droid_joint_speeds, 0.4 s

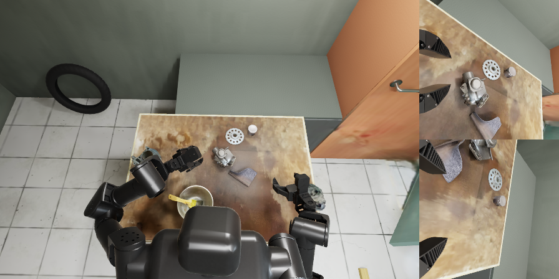R joints 24 -15 -31 -154 -6 72 39, 368 -341 146, 79 20 -58, 25 -97 0, 94. L joints -39 40 -34 -143 36 89 -12, 444 61 196, 54 -48 -69, -83 -46 -32, 45. Camera 23 3 1242, 43 0 -90, 2 -100 1

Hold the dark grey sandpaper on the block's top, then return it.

[0.00, 0.00, 0.00, 0.00, 0.00, 0.00, 0.00, 0.00, -0.87, -0.11, -0.95, 0.37, -0.06, -0.13, -0.42, 0.53]
